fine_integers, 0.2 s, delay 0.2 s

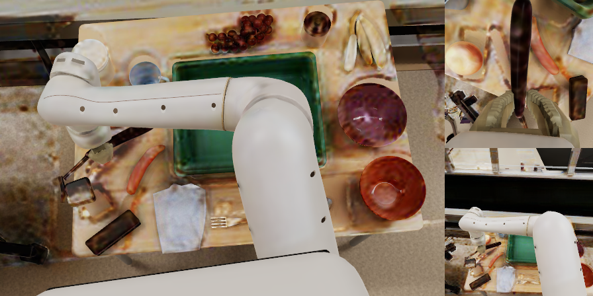R 539 192 108, 0 0 -100, -93 -37 0, 22. Camera 134 -12 1250, 31 -4 -95, -13 -99 0
53890,19222,10772,26007,-17616,1,2204

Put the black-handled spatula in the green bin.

54511,16356,11307,25844,-17855,0,0
